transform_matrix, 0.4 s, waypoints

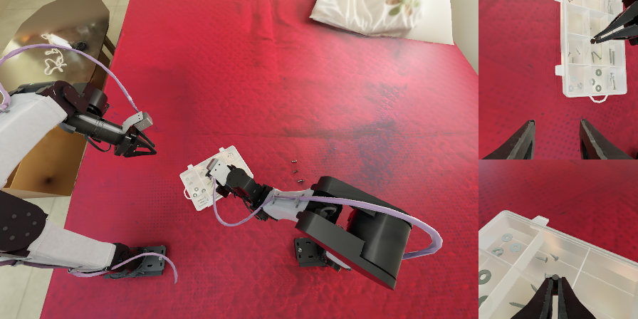R 267 56 49, 51 72 -46, 82 -58 0, 4. L 331 237 153, -10 -60 -79, -81 -42 42, 33. Camera 108 -32 633, 34 -2 -94, -5 -100 0
right matrix: 0.263 0.818 0.511 0.267 0.380 -0.575 0.724 0.056 0.887 0.004 -0.463 0.049; gripper: 0.004
left matrix: 0.583 -0.807 -0.096 0.331 -0.679 -0.419 -0.602 0.237 0.445 0.417 -0.792 0.153; gripper: 0.033

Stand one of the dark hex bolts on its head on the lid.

right matrix: 0.267 0.814 0.516 0.267 0.378 -0.581 0.721 0.055 0.887 0.003 -0.462 0.050; gripper: 0.020
left matrix: 0.583 -0.807 -0.096 0.331 -0.680 -0.419 -0.602 0.237 0.445 0.416 -0.793 0.153; gripper: 0.032
